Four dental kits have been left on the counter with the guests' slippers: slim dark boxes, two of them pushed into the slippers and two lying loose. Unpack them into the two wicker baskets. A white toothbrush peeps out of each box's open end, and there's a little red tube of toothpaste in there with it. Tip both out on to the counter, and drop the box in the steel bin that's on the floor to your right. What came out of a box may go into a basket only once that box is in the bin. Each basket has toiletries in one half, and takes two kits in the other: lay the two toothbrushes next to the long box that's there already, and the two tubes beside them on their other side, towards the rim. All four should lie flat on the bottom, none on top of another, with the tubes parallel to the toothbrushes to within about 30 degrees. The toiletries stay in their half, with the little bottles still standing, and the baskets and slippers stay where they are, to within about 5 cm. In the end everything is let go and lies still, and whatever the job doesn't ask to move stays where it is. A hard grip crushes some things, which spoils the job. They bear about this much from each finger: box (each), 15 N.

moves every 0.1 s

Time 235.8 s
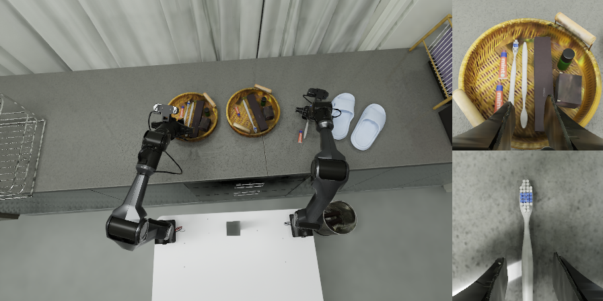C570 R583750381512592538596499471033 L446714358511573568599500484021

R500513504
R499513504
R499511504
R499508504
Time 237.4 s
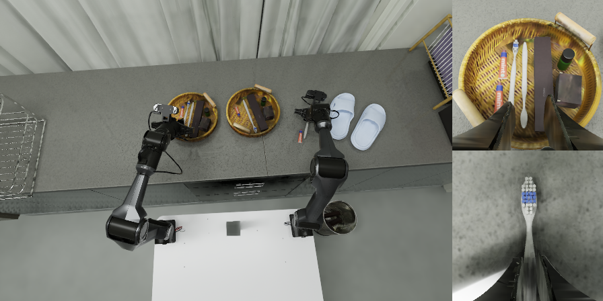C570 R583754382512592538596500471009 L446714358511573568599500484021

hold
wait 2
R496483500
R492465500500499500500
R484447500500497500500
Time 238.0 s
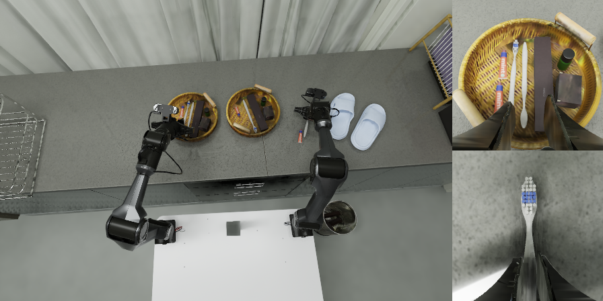C570 R582750383512592538596499472009 L446714358511573568599500484021

R477435498501495500500
R466441498501492500500
R457451498501490501500
R453470498500489501500
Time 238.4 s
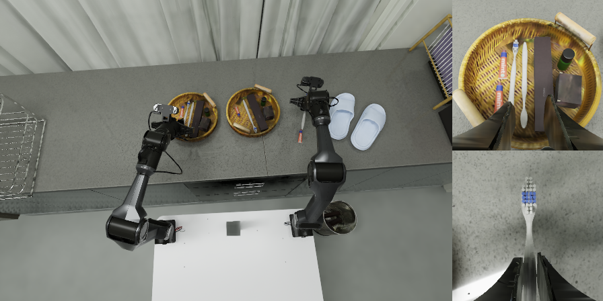C570 R572732384509590542598499480009 L446714358511573568599500484021

R451483499500488501500
R465491499500492501500
R466494500501492501500
R464495501501491501500
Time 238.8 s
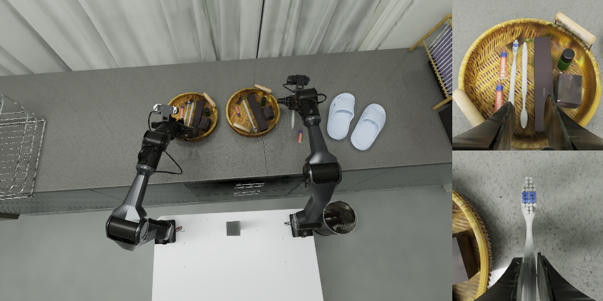C570 R559730384504590543600500491009 L446714358511573568599500484021

R469496500501493501500
R465496502502492501500
R462497503502491501500
R469497503502493501500
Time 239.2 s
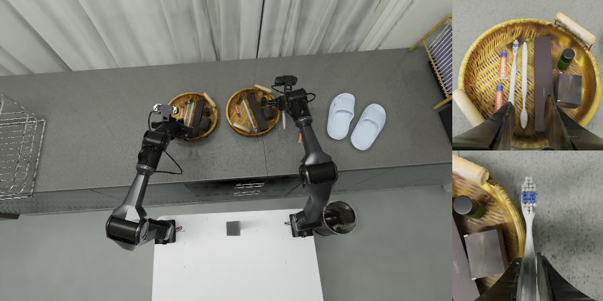C570 R548730384500590544600500500009 L446714358511573568599500484021

R467497505502492501500
R462496505503491501500
R470496505503493501500
R466496505503492501500
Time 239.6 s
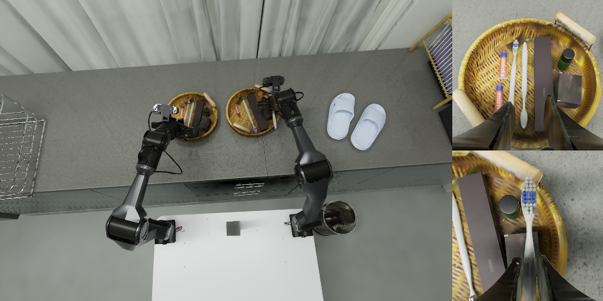C570 R537730384495589545600501509009 L446714358511573568599500484021

R462495505503491501500
R469495505503493501500
R466494504503492501500
R462494504503490501500
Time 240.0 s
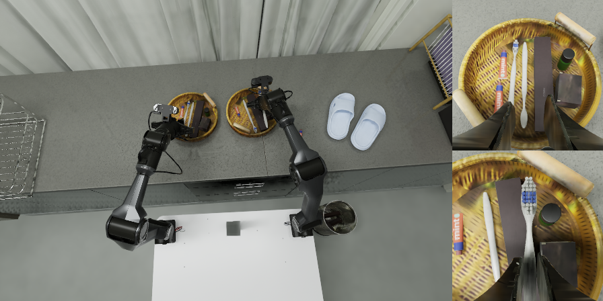C570 R526730386491588546598501517009 L446714358511573568599500484021

R470494504503492501500
R470498503502492500500
R471500502501493500500
R472501502500493500500
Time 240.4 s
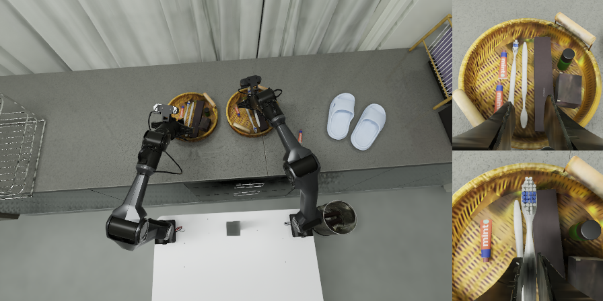C570 R516732387487588546597501525009 L446714358511573568599500484021

R481499500500495500500
R487502499499496500500
R491503499
R493504499498498500500
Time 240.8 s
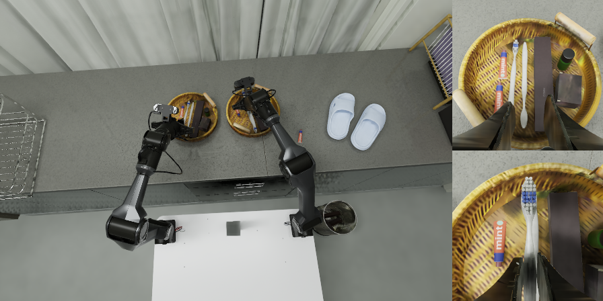C570 R512735387486589544596500529009 L446714358511573568599500484021

R493503499
R493502498499498500500
R494501498
R494500498499498500500
